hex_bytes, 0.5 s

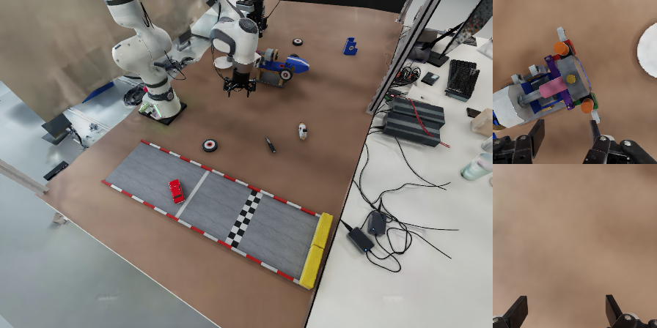R -52 712 875, -14 98 15, 99 13 10, 88. L 49 642 1320, 6 99 -14, -67 14 73, 55. Camera 869, -1 83 56, 100 2 0

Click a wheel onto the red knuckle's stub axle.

55D6038B8773791ADE00A7C78A08B97A991154D5D8
